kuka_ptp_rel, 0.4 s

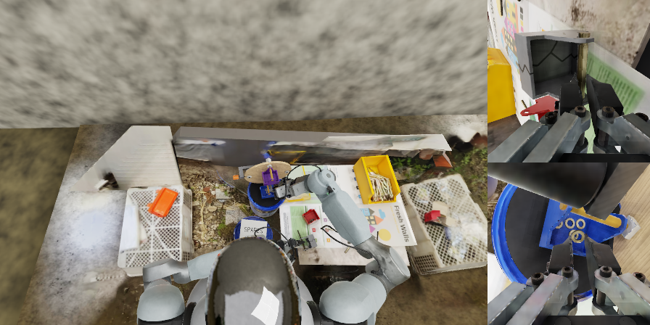R joints -33 49 -5 94 -20 3 -67, 489 -116 100, 20 54 -82, 85 32 42, 11. L joints 40 -70 46 -97 68 -2 27, 259 -244 28, 21 -79 -57, -14 55 -82, 8. Camera 59 8 1267, 44 1 -90, -1 -100 -2

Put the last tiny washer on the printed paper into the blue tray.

R: PTP_REL {A1 0.86, A2 -0.28, A3 -1.64, A4 -0.34, A5 0.48, A6 -0.36, A7 1.02}
R: GRIP(6.4)
L: GRIP(0.0)
